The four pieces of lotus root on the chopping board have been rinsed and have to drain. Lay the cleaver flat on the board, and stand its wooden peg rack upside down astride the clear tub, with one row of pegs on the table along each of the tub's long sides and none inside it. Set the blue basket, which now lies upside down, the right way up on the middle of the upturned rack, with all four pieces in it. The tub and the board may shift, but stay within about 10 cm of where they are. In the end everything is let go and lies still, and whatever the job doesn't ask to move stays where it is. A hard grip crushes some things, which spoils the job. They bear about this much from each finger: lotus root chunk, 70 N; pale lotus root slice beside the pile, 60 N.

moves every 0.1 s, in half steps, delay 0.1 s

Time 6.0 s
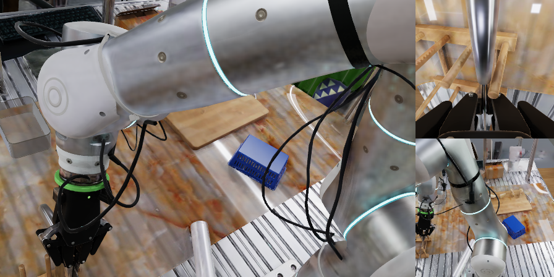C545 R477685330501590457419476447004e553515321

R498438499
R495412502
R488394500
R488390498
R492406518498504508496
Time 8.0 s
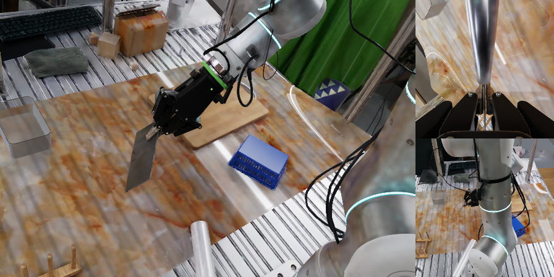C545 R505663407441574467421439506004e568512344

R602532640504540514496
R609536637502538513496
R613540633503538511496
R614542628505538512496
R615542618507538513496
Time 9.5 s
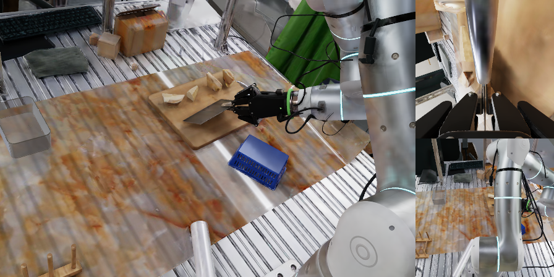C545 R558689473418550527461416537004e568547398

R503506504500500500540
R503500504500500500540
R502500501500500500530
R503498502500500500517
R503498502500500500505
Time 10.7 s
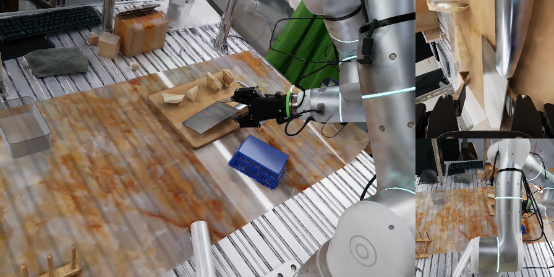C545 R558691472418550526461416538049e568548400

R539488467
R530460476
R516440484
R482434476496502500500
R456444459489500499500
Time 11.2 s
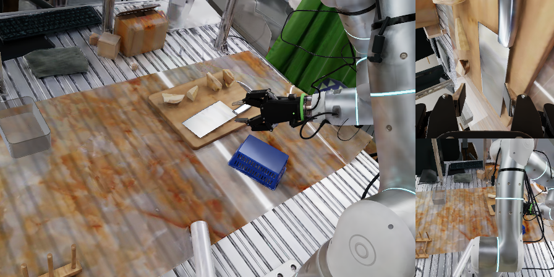C545 R565684465418551526461417540049e571542395

R421452432481498496500
R403454415477496496500
R387452404476494498500
R385454398475494500500
R385458394475494500500
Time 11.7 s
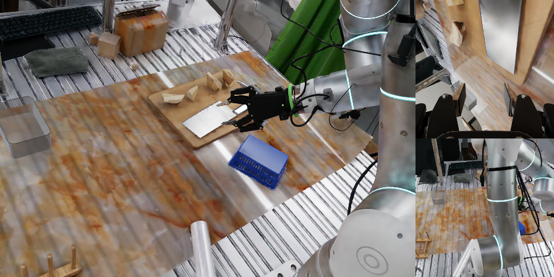C545 R549676447421560514457430556049e566526374

R387460390475494500500
R389466383473494499500
R390468378473494499500
R391474372475492500495
R393476368474490501495
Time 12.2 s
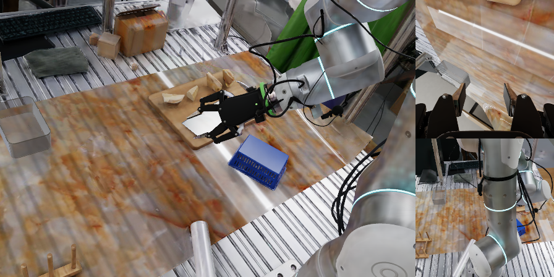C545 R527670423424565498453448572049e574512350

R400484361472490500495
R407490360473490499500
R412498354473490499500
R418502353473490499500
R427508353472492496500
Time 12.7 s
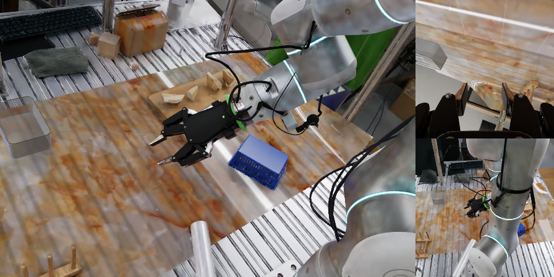C545 R507668393426564480450469581044e589508340

R433512354473492494500
R436516353473492494500
R440520354473492494500
R452524370477492492500
R462524384480492491500
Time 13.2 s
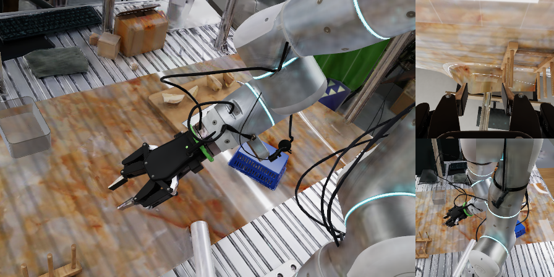C545 R490670362429560463448491585044e585508338

R475518417487494495500
R486514444492494498500
R496510475
R500506491
hold
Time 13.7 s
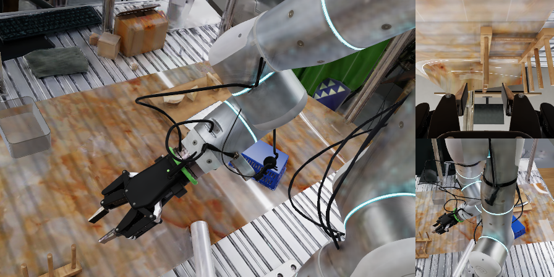C545 R485673347432558455445500583044e576509336

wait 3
R495508493500504500500
R489516487
R482530474499502497500
R474538469
R468542468
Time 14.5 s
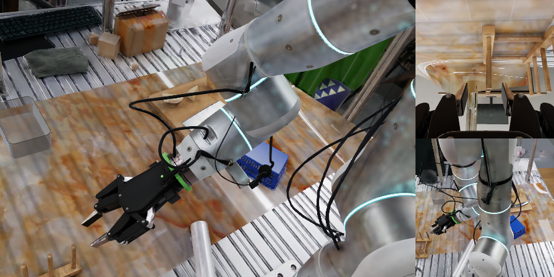C545 R481676345430558457447500585044e571510335

R468542471
R476536477
R483528481
R492516491501500498460
R498508495500500500460
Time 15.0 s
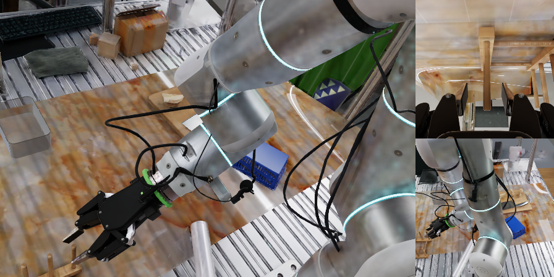C545 R475683340431559457447500585044e557514333

R501502498500500500460
R503502499500500500475e505500507
R502502501500500500491
R502502501500500500491
R500502500500500500491
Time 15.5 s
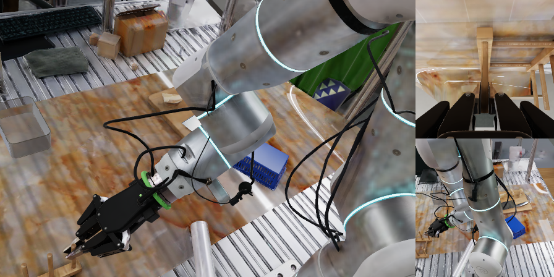C545 R474683339431558457447500585009e557514333

R500486500
R500472500
R494442503511488488491
R488420505520478477491
R454388492530462480491
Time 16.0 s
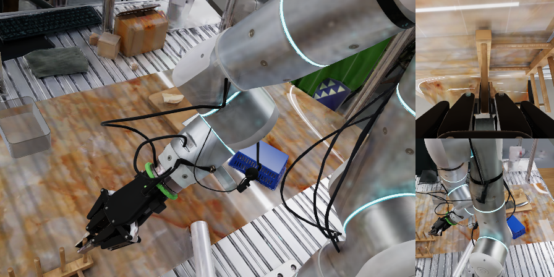C545 R479681343440569459446503584009e568511333

R448382482534454476491
R454394476538452473491
R461406476540452474491
R474428476543454473491
R475438479546456475491
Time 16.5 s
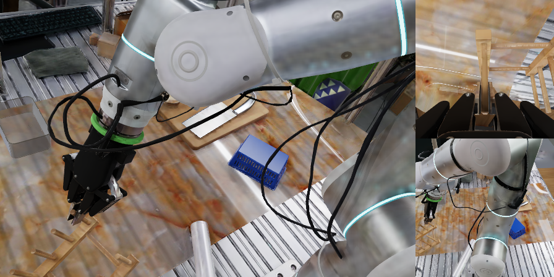C545 R475661346478593471422501562009e591508334

R481454473548456476491
R490468469550456476491
R501490466553456479491
R506504460554456482491
R526524457554456485491
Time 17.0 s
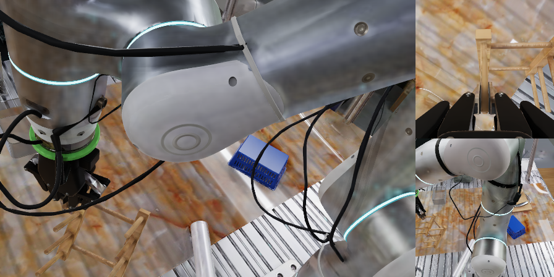C545 R473652345501599513405497532009e586508330

R536538461556456486491
R551556462555456488491
R557564468556456490491
R558570475544464491491
R552572481535472490491
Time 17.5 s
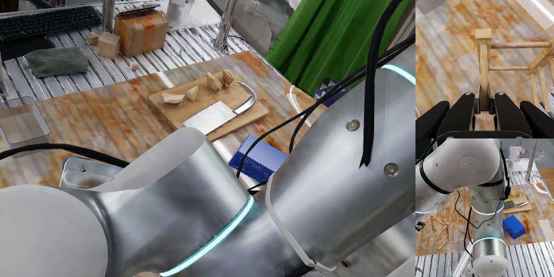C545 R479660339496582557400496499009e578509324

R531556494520486493491
R518544496507492495491
R504520500
R503508502
R507504504501502498530
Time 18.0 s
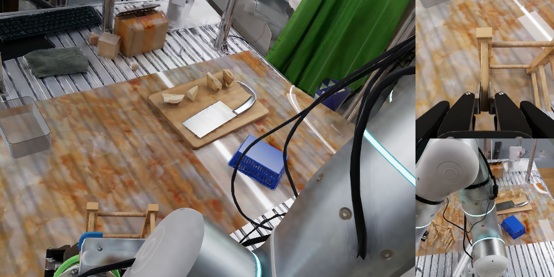C545 R484669337492575566401499489009e570510317

R505504503501502498530
R503502502501500498530
R500500500500500500517
hold
hold
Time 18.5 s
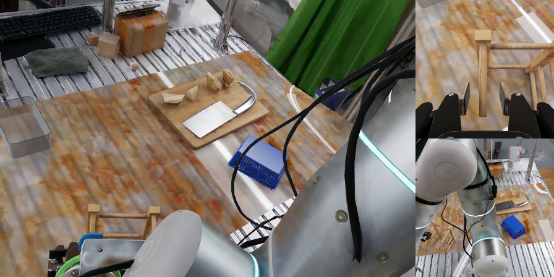C545 R485670337493575566401500489039e570510317

hold
R499488490
R500476479
R500450456
R498428439
R487416454487496502500
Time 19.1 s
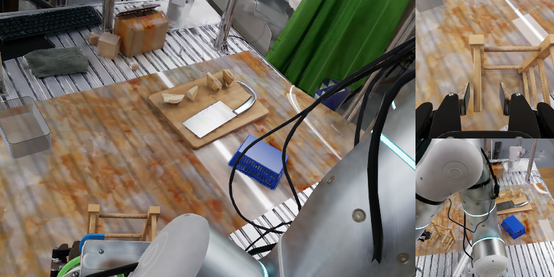C545 R487664335495574567400502491039e574510319

R478414478476496502500
R476410526458502501500
R475410557445506499500
R476412579437512501505
R477418581435512502505
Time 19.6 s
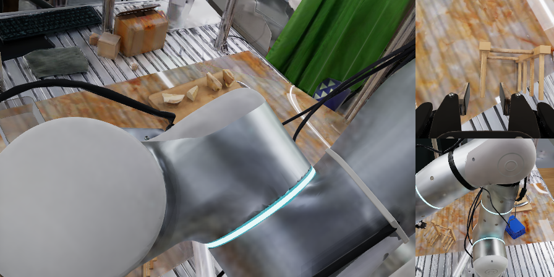C545 R484647335497591542401504484039e593508333

R488434583434512499511
R495448582435514498507
R508472583437514497510
R517490583437514497500
R534518581438514492500
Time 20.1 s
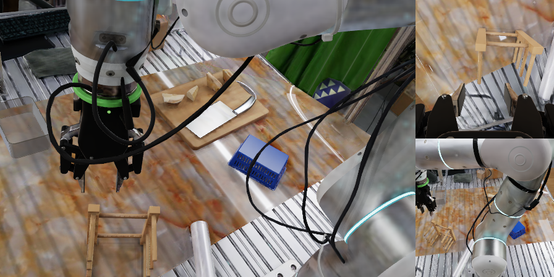C545 R486637347503599485402500483052e600510340

R546538586439516491500
R557560587445516487500
R540550584472518489500
R543558586478516485500
R532542553478506494500
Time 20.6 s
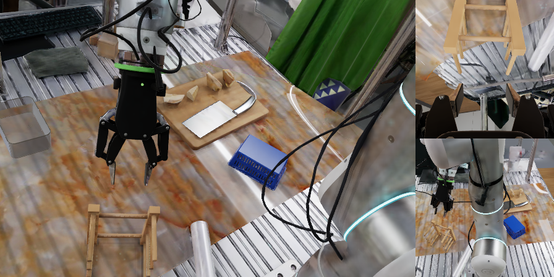C545 R497644356506580441401497485055e564512331

R554570567473510487500
R564576557460506489500
R564576554469506485500
R546562544482506487500
R516528521491502495500
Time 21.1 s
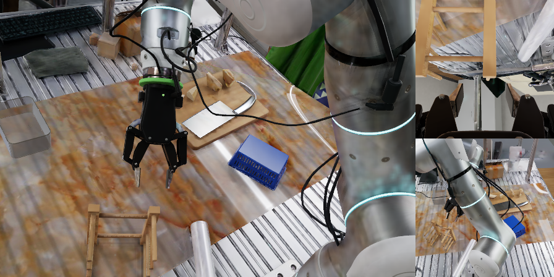C545 R509657365508561421401499489055e530531341

R504512509
R498504503
hold
hold
hold
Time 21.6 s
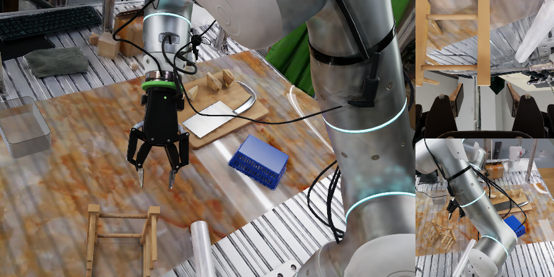C545 R510660367509559420401500489055e526535346

hold
R501510498
R499522497
R500552496
R501574494
R507582479499498497500
R511580467
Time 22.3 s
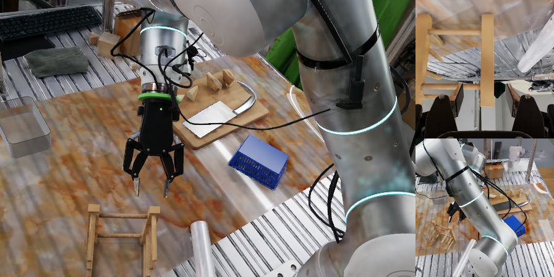C545 R509670367508560420401499489055e523539347

R512562454
R512546447
R509530455
R508520465
R506512481498500499460
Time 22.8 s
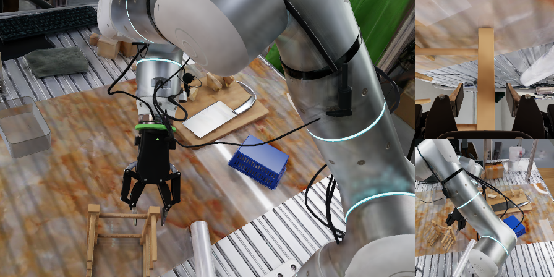C545 R510682358509559420401500488055e518543344

R503506490498500499460
R502502497500500500460
R501500498500500500465
R500500500500500500479
R500500500500500500479
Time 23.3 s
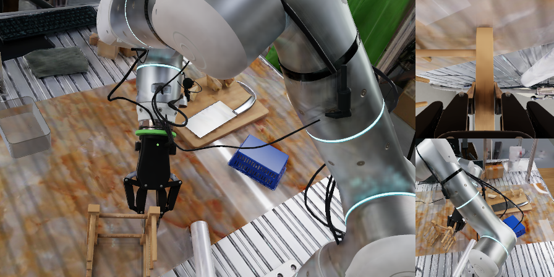C545 R511683356510559420401500488021e518543343

R500500500500500500479
R500486500
R499474502
R485456514508496502490
R470446529515494502490
R439440551528488504490
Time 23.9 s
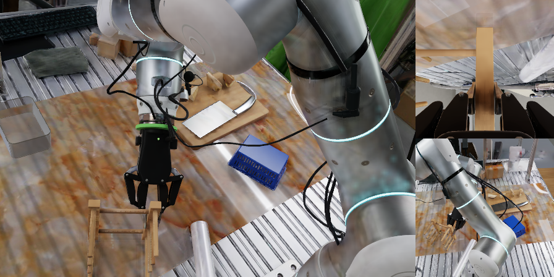C545 R510678358511561421401502488021e520540341

R421440570536482505490
R402436580542478507490
R396436583545478509490
R392438586547478510490
R393440584547476510490
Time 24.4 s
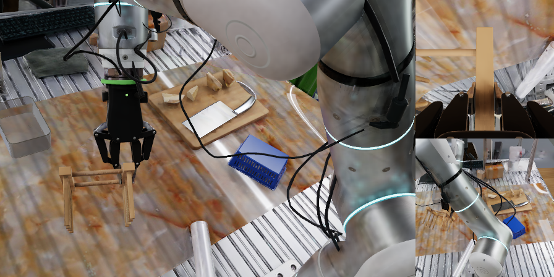C545 R493665377519583448403506476021e527531328

R391448583549476511490
R392454581549476511490
R393462580549476514490
R394470582550476517490
R400484579550476517490
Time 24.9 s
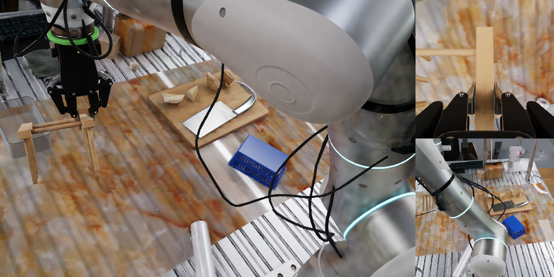C545 R466654401514599492409510461021e529529314

R409496580550478517490
R416510579549478519490e482528435
R423518583547478518490e473542439
R441528572541482516490
R451534566536484513490
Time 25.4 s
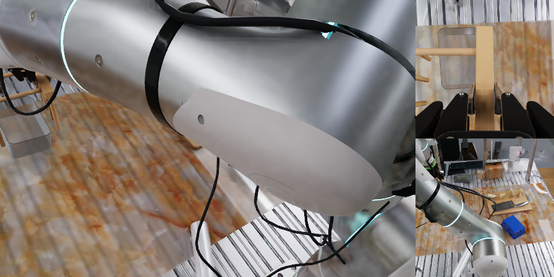C545 R439651423491593535416512447021e526535300

R474530545526490508490
R489524531516494504490
R498514515506498501490
R503508506
R503502504
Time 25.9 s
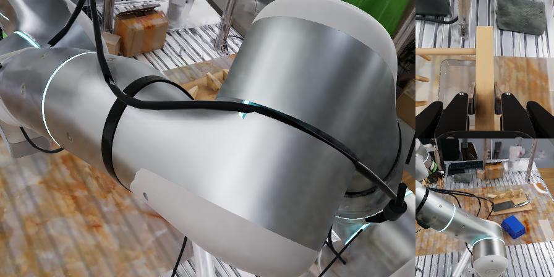C545 R433655431482585549419515444021e519544294

hold
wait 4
R501514498503500499490
R503528499
R507546499
R511554501
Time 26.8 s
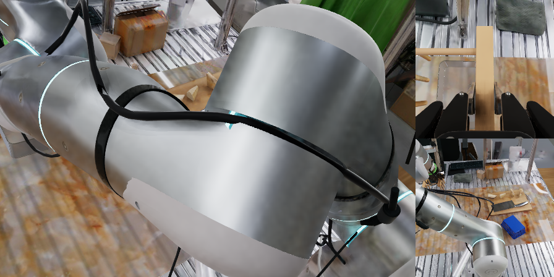C545 R432658432482585550419516444021e518545294

R520540509
R525526512
R517524510
R510532506
R508540502497500501490
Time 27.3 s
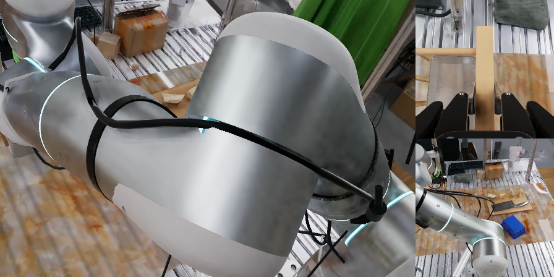C545 R435665434482585550419516444021e515548295

R509542500496500503490
R511540504494502506490
R513540505493500508490
R515540506491500511490
R516538504490502513490
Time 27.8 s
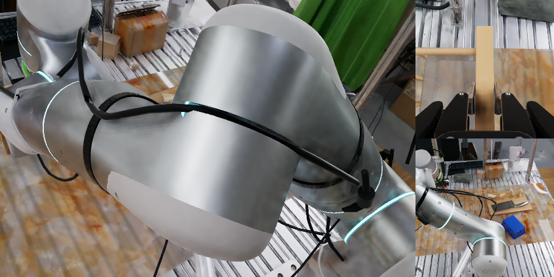C545 R436674435477585547418510443021e513549300

R514534503491502508490
R512530500492500507490
R503516499494500506523
R501506498498502503523
R499502497500500500523
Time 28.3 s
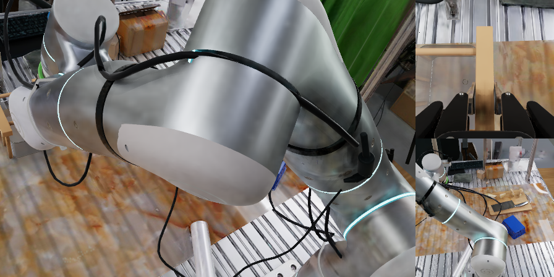C545 R439680436472586543417501444026e514546308

R499500497500498500514
R499500497
hold
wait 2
R504488493
R510476487
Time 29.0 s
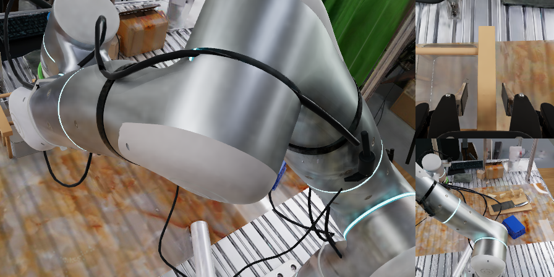C545 R439680435472586542418501443044e515545308

R514442480
R516414475
R527404485497498498500
R540410495491498495500
R575432513483496490500
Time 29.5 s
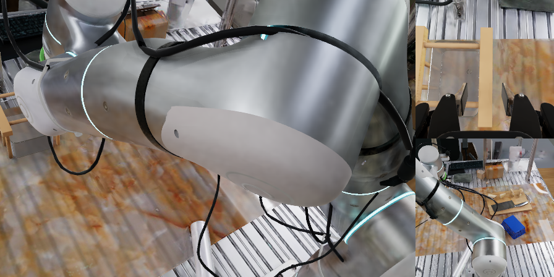C545 R443666430474588540419502442044e524535305

R601450520476492486500
R627460528469492482505
R638460532466492479505
R635462533469492478520
R630466534471492479515
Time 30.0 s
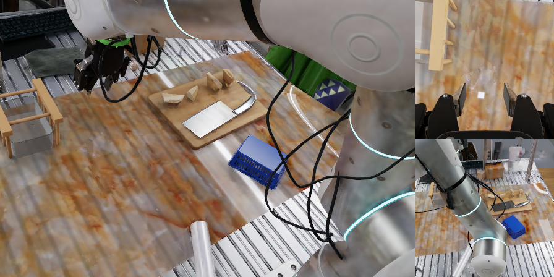C545 R473659432490598515426503433049e540521320

R627480528472490477533
R623488530474490476520
R626500530476490473530
R633512525476490470517
R638526520477490468515
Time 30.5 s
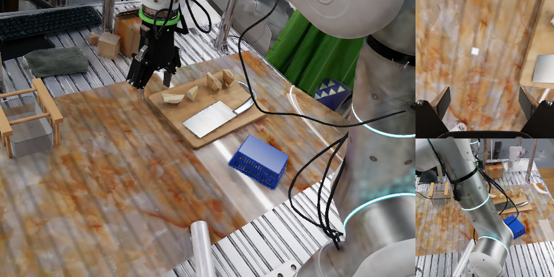C545 R506657434512599489434500425089e540523335

R639534519478490469500
R638544511479490468500
R639550505479490468500
R638556500479490468500e456560558
R639560498477490467500
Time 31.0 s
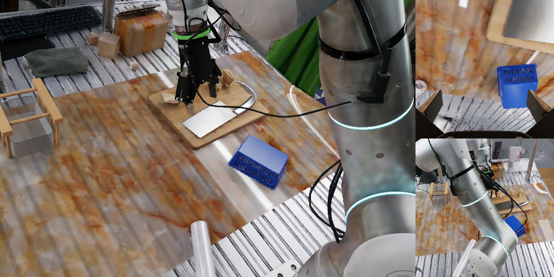C545 R539665436538589474442501418097e529534348

R637566493479490468500
R636570492479490468500
R625564486481492469500
R615558487483494472500
R581540491488494480500
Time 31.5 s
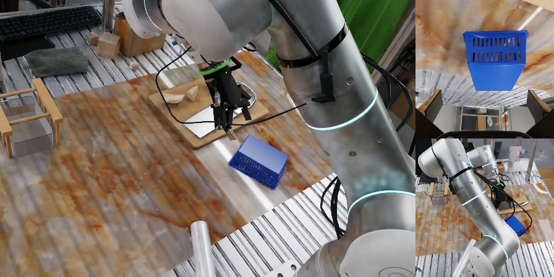C545 R569679435561571465450500413097e519549359

R555526492493496487500
R526512499497498494500
R513504498
R506500501
hold
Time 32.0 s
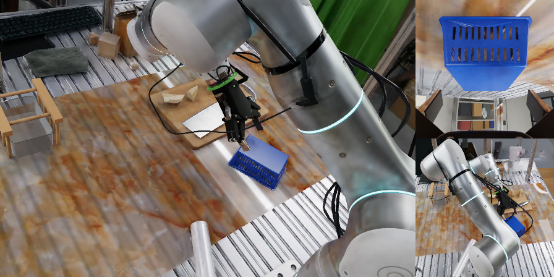C545 R578684434567565464452500412097e516556362

hold
R502510501
R502520501
R503534499
R501542498
R501538498
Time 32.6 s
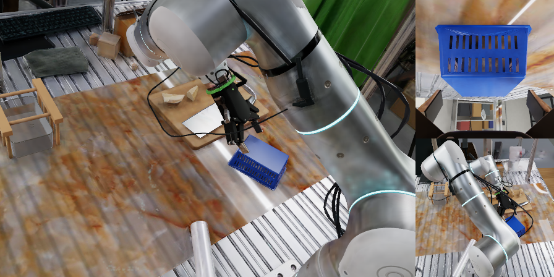C545 R579688434567565464452500412097e515558363

R500532500
R500520500500500500460
R500510500500500500460
R498502499500500500460
R498502499500500500460
